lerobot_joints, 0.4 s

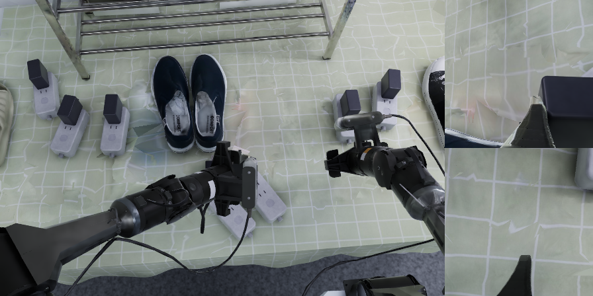R joints 1 74 -36 0 30 -3, 278 -297 81, 40 -2 -92, 7 -100 5, 73. L joints -54 96 -53 10 4 38, 256 -65 108, 42 -59 -69, -83 6 -55, 56. Camera -3 -6 854, 39 -2 -92, -7 -100 0
{"right_j1.pos": 0.6, "right_j2.pos": 74.0, "right_j3.pos": -36.0, "right_j4.pos": -0.1, "right_j5.pos": 30.3, "right_j6.pos": -2.8, "right_grip.pos": 73, "left_j1.pos": -54.5, "left_j2.pos": 95.6, "left_j3.pos": -53.1, "left_j4.pos": 10.0, "left_j5.pos": 3.6, "left_j6.pos": 38.3, "left_grip.pos": 56}

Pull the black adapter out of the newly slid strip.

{"right_j1.pos": -6.5, "right_j2.pos": 83.2, "right_j3.pos": -42.0, "right_j4.pos": 5.9, "right_j5.pos": 22.7, "right_j6.pos": -8.2, "right_grip.pos": 73, "left_j1.pos": -54.9, "left_j2.pos": 99.3, "left_j3.pos": -61.3, "left_j4.pos": 6.7, "left_j5.pos": 14.7, "left_j6.pos": 54.3, "left_grip.pos": 49}
